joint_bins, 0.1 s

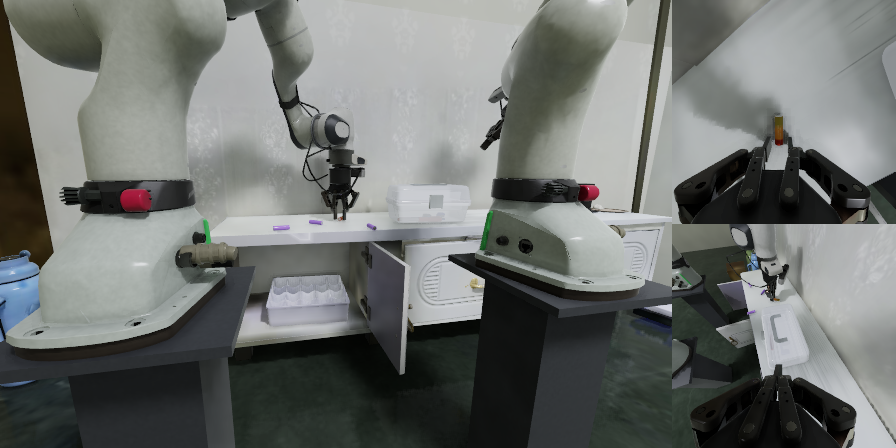R joints -122 29 83 -120 7 110 -112, 427 -552 588, 19 59 -79, 95 -31 0, 0. L joints -23 39 -14 -105 14 141 -12, 520 -71 346, -1 0 -100, -54 -84 0, 30. Camera -405 121 498, 96 -19 -19, -19 -98 0

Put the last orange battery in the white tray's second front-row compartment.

128 128 128 128 128 128 128 0 128 128 128 128 128 128 128 88
